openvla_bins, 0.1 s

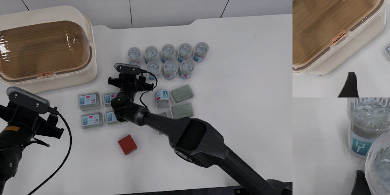R -46 -91 898, 13 -56 82, 99 15 -5, 47. L -283 23 616, -3 -45 89, 87 42 24, 65. Camera 845, 0 -34 -94

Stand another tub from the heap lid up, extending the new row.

130 128 126 128 128 128 106 128 128 128 128 128 128 169
